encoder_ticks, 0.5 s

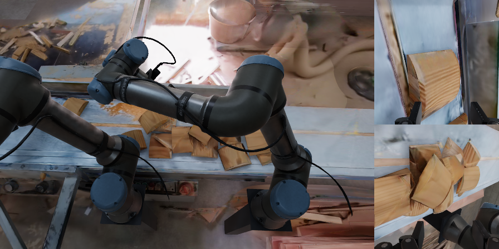R joints -23 -125 -63 -133 85 65, 338 92 304, -19 -75 -63, 18 -66 73, 62. L joints -4 -117 -105 -58 43 12, 368 825 175, 73 -15 -67, 65 -14 75, 60. Camera -158 44 1037, 50 1 -86, 4 -100 1
1787,623,1335,540,3015,2788,62,1999,716,852,1387,2543,2190,60

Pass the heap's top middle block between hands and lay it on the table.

1680,403,1375,446,3040,2994,62,1999,716,852,1387,2543,2190,60
